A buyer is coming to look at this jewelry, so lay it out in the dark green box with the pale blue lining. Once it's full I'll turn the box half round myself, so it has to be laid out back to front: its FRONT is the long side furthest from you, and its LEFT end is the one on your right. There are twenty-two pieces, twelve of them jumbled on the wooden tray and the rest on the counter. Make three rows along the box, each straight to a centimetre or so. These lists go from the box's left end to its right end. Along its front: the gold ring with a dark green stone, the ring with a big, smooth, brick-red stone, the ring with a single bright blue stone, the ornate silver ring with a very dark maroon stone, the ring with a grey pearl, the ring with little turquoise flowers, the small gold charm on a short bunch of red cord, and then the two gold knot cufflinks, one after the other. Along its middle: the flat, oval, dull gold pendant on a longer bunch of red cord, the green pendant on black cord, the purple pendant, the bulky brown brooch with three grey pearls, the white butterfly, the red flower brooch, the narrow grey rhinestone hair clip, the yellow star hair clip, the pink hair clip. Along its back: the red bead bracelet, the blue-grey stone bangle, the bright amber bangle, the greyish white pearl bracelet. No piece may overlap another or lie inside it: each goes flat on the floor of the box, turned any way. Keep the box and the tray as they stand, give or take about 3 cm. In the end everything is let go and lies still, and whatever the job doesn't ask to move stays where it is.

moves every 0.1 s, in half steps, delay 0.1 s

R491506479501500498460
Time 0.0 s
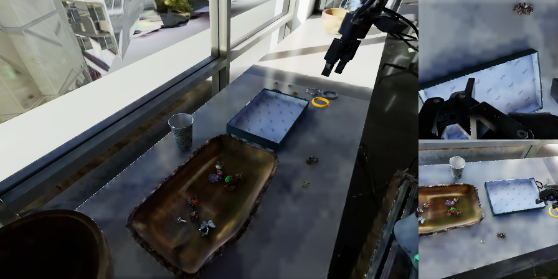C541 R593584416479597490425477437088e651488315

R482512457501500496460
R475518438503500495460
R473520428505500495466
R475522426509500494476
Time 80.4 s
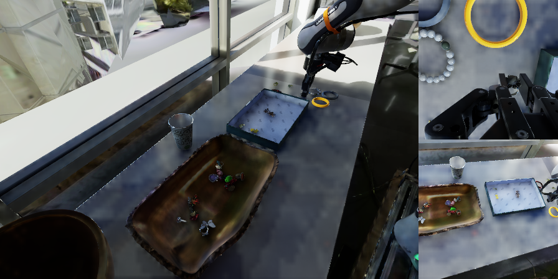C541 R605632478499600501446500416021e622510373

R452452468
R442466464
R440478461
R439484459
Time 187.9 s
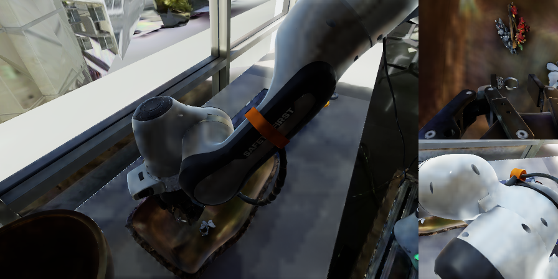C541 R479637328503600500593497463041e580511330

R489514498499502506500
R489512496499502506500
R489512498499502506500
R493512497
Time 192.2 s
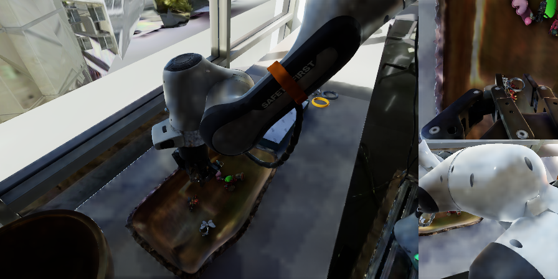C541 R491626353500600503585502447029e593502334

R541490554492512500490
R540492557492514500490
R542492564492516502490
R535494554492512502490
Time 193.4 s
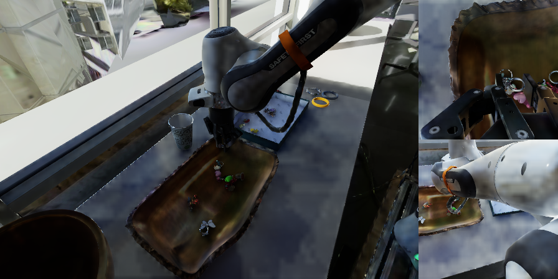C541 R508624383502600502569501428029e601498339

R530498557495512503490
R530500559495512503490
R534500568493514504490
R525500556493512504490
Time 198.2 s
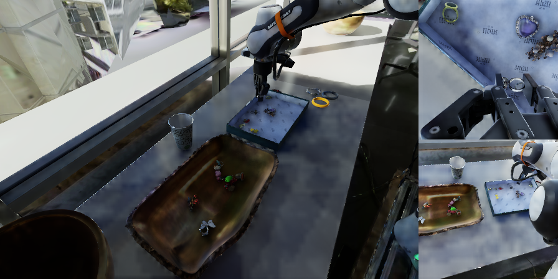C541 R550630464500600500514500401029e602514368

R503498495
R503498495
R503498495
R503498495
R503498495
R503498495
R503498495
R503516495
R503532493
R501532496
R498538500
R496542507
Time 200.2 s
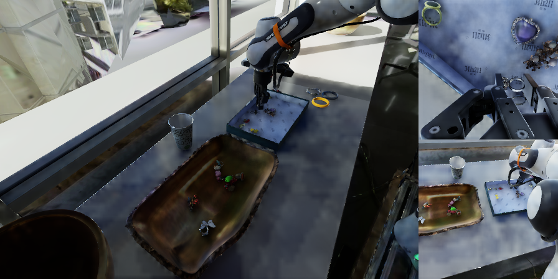C541 R551639461501600498514498401029e601516370

R494522510
R494518510
R494516512
R494514512
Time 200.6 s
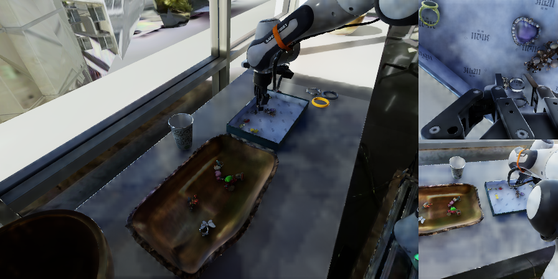C541 R551640461501600498514498401029e600517370

R493512512
R493512512
R493512512
R494512510
R497510507
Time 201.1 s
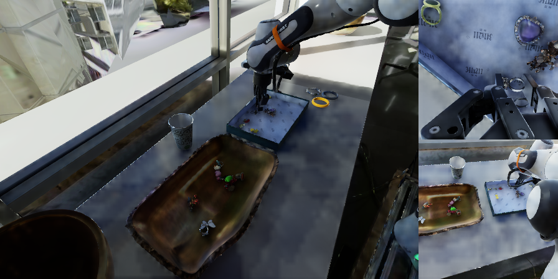C541 R551641462500600499514499401029e600517370

R499506504
hold
hold
R500496502
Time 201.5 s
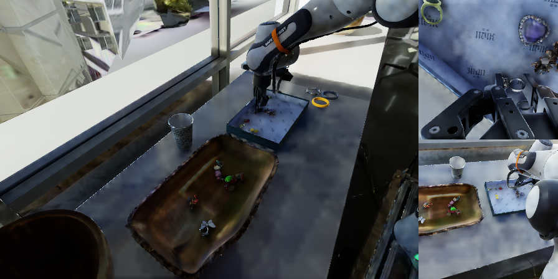C541 R551642462500600500514500401029e600518370

R500496502
R500496502
R500496500
R498496500
R498496500
R498496500
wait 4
R501500498498500499514
R501498498498500499509
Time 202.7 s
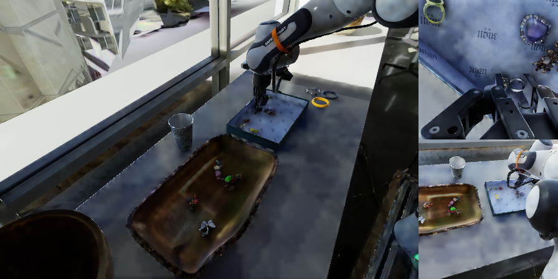C541 R551642463499600500514500401029e600518371

R501500498498500499509
hold
hold
hold
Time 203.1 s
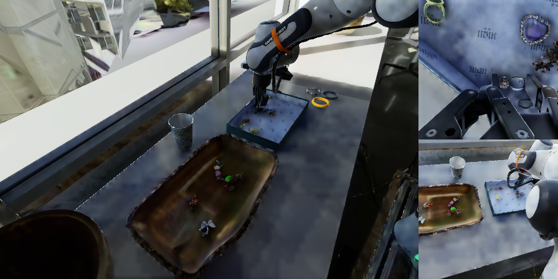C541 R551642462500600500514500401037e600518371

hold
hold
hold
hold
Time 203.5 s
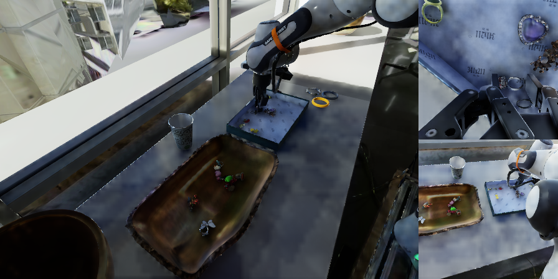C541 R551641462500600499514499401037e600517370

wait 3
R500476502
R500452502
R502430500
R505414497
R499414480
R494422464501498498500
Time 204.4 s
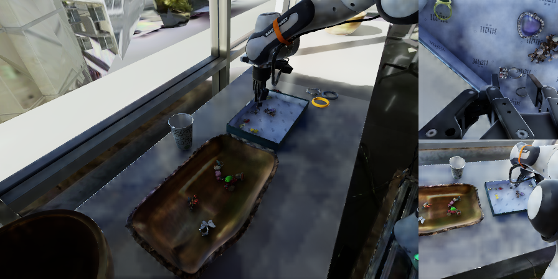C541 R549632463499600499514499401037e601515368

R485440444501498498519
R479456429501496498519
R479468417503498495516
R479476410503498495506
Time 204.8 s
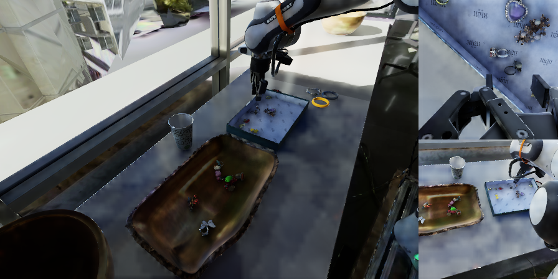C541 R545625458498600498516499401054e602511365

R478478405503498495500
R477478401
R477478399505498497500
R485482419505500497500
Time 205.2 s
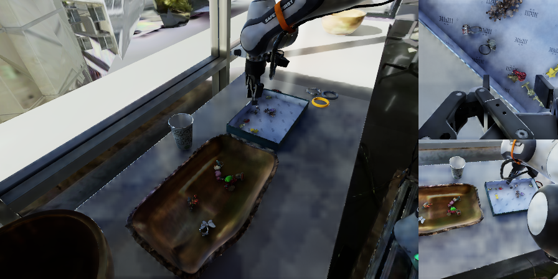C541 R538622445499600497518497402057e602506358

R483484420508500498500
R482486420508500498500
R476488413508498498500
R481490426508498498500
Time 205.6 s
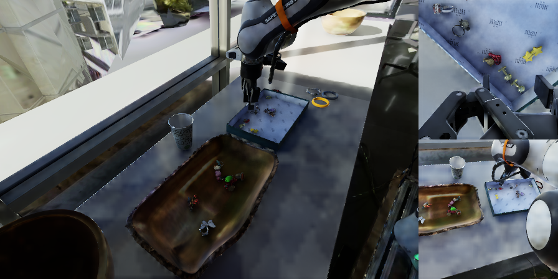C541 R533620433500600496519496402057e603503353

R480490424510498500500
R478490423510498500500
R474490414510498500500
R481492428508500500500
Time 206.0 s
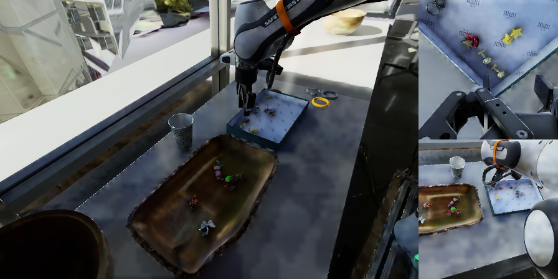C541 R528619424500600496521496402057e603501350

R479492427508500500500
R479494425508498500500
R473494418510498500500
R480494431511498502500
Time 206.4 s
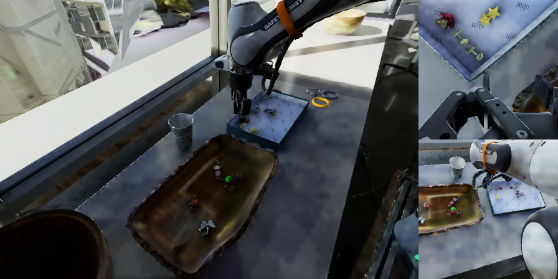C541 R523619413501600495522495403057e603499346

R477496427511498502500
R479496425509498502500
R475496420509498502500
R480496433509498502500
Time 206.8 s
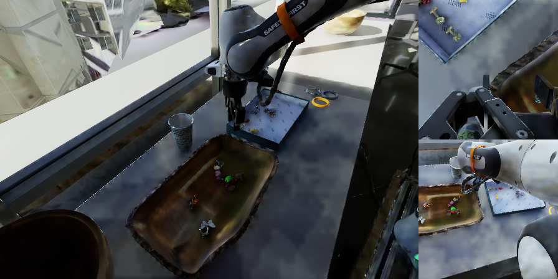C541 R517619402501600495524495403057e603498343

R478498431511498502500
R478498429511498502500
R471500420511498502500
R478498433509500502500
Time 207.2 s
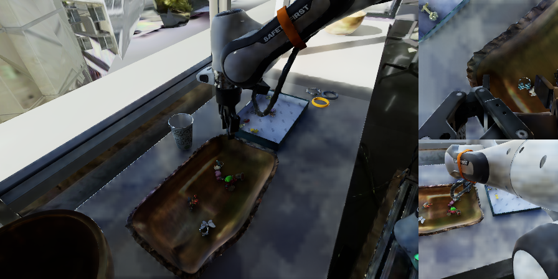C541 R511619390501600496526496403057e602498340

R478500431509500502500
R476500432509498502500
R472502422509498502500
R477502436509498502500
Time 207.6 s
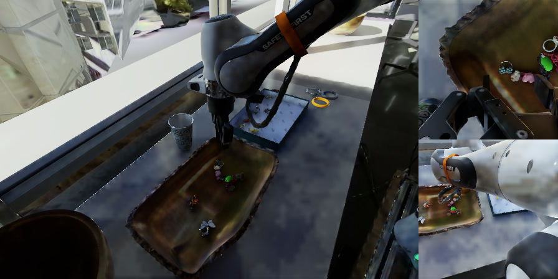C541 R506619380501600496527495404057e601498338

R475506434509498502500
R472508433509498502500
R466512426509498502500
R472512439509498502500
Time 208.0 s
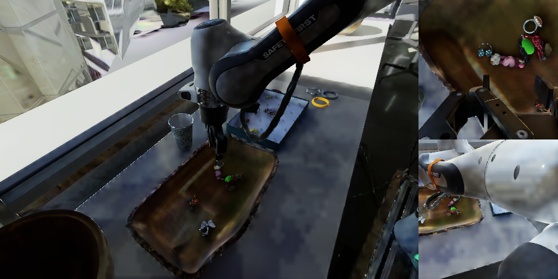C541 R501619369501600496528495404057e600498335

R467516438509498504500
R461520437509498504500
R458520434509498504500
R460518443509498502500
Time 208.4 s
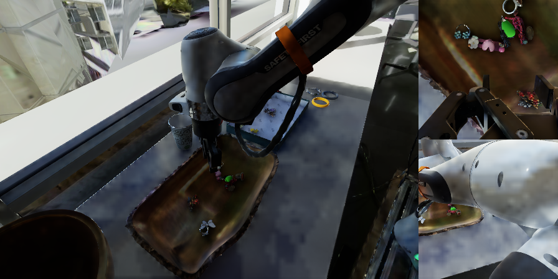C541 R497620358501600496530496405057e598498333

R462518449509498502500
R464518459507500503500
R468518466507500504500
R475516479507500504500
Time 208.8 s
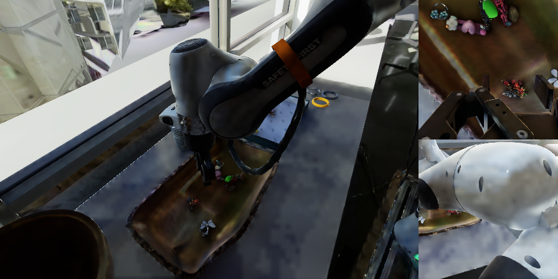C541 R492622349502600496531496405057e595500331

R476516483507500504500
R478514485507500504500
R478514485507500504500
R478514485507500504500
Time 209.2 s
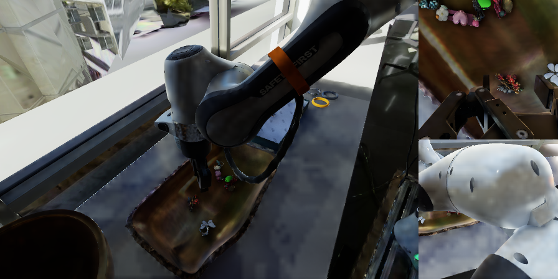C541 R491624346502600496531496405057e593501331

R480516484507500504500
R480516486507500504500
R480516486507500504500
R481512490507500504500
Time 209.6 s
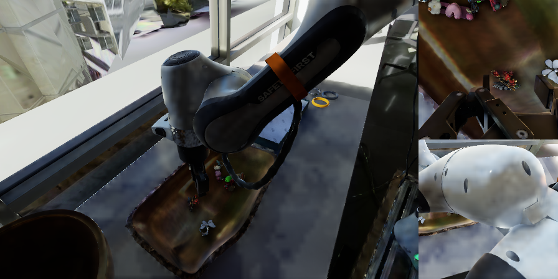C541 R489625344502600496532496405057e592501331

R484508493507500504500
R487506497507500504500
R488504501507500504500
R490504500507500504500
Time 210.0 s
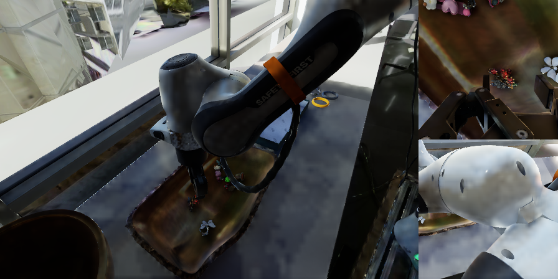C541 R489625343502600496532496405057e591502330

R490506500507500504500
R491506498507500503500
R497506497
R500502498
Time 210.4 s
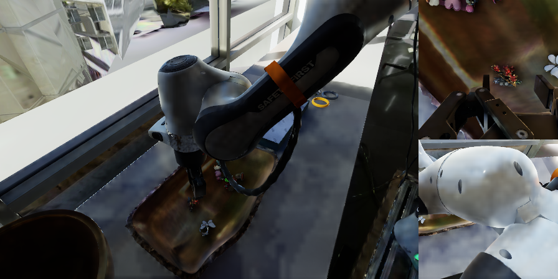C541 R487626343500600499532499405057e591502330

hold
R503498503
R503498503
R503498503
R503498503
R503498503
R503498503
R503498503
R503498503
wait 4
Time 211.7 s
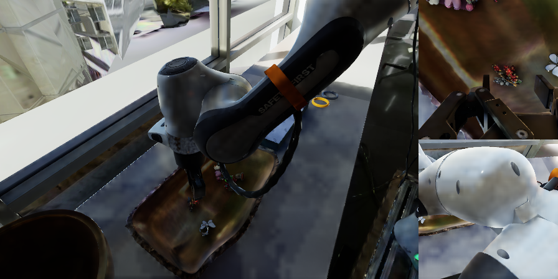C541 R487626343500600500531500405057e590503330

R500520500500506500500
R498538500500510500500
R498540500500510500500
R496550499500512500500
R494550499500512500500
R491548498500512500500
